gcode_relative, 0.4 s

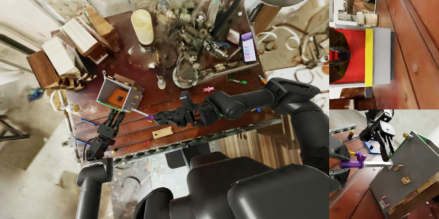R 259 197 138, 14 88 -45, 60 -44 -67, 14. L 360 370 108, 76 -55 -35, 59 81 0, 10. Camera 288 136 700, 1 1 -100, -25 -97 -1

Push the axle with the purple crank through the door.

T1 G91 G1 X-0.3 Y0.0 Z0.0 A0.0 B0.0 C0.0 S0.0
T2 G91 G1 X0.1 Y-0.7 Z-0.2 A0.0 B0.0 C0.0 S21.7
